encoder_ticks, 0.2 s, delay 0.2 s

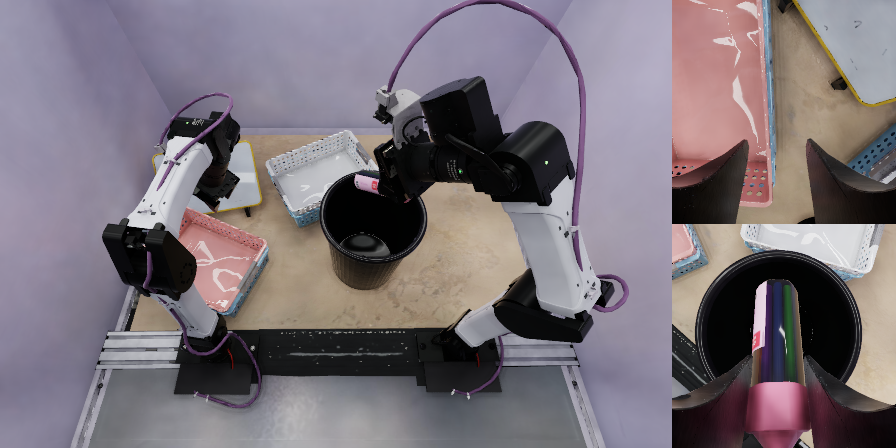R joints 42 90 133 -84 0 -1, 234 -91 399, 54 51 -67, 68 -73 -1, 41. L joints -8 101 102 -86 -28 -70, 325 304 190, 11 44 -89, 89 -44 -11, 48. Camera -110 10 857, 48 -1 -87, 0 -100 0
2527,3070,3559,1087,2047,2036,41,1954,3199,3207,1072,1734,1248,48

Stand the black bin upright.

2537,3082,3566,1072,2056,2038,0,1958,3222,3187,1052,1702,1240,47
